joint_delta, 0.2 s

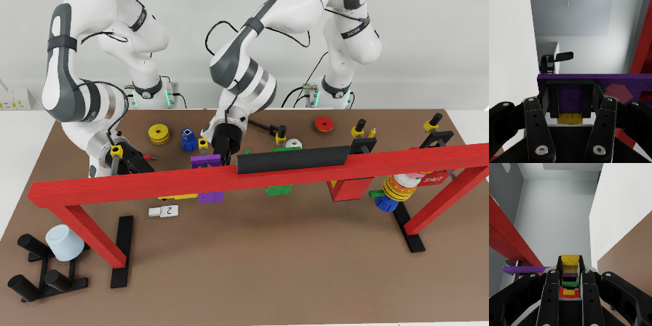R joints 6 9 -2 -120 122 123 -49, 698 -203 286, 66 75 0, 1 -1 -100, 22. L joints -63 26 20 -95 125 141 -53, 683 -84 287, 99 -16 0, 0 0 100, 52. Camera 1047 -42 876, -58 3 -81, 3 100 2

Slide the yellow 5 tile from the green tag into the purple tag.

R506492505492512514491478 L499501499501498501502459
